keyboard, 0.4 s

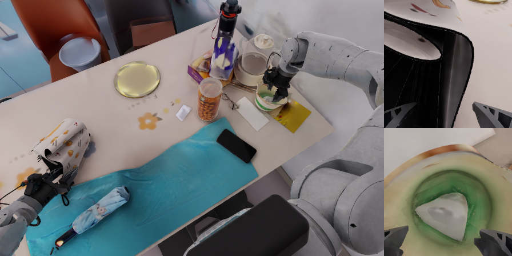R 369 701 494, 1 100 -1, -12 1 99, 61. L -473 718 156, 19 56 80, 98 -15 -13, 45. Camera 786, 0 91 42, 100 0 0

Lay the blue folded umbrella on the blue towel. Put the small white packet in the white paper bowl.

R> a47 r57 s33 q6 l2 x1 L> a7 r34 s49 k2 e2 j1
